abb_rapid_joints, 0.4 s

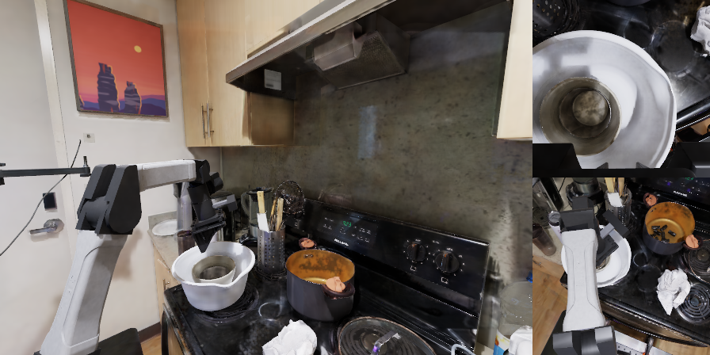R joints 22 113 113 -81 13 57, 356 140 221, 22 -15 -96, -60 -80 -2, 30. Camera 29 -444 530, 72 68 -14, 68 -73 -1
MoveAbsJ [21.6,112.7,113.2,-81.3,12.5,57.5], vmax, fine, tool0;
g_MoveTo 30.2;

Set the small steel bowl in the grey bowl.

Stop;
